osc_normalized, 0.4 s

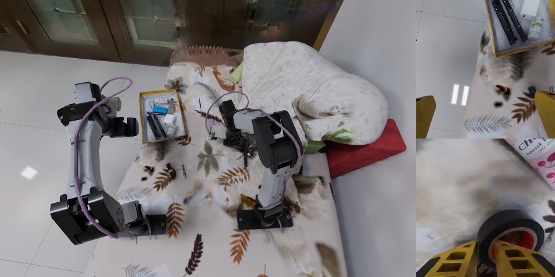R 340 -145 21, 21 -3 -98, 95 -24 22, 15. L 276 275 234, 45 -1 -89, 2 -100 2, 94. Camera -179 -8 868, 54 -3 -84, -5 -100 0

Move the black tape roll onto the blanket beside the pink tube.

[-0.003, 0.008, -0.001, 0.006, 0.009, -0.004, 0.77, 0.000, 0.000, 0.000, 0.000, 0.000, 0.000, -0.99]
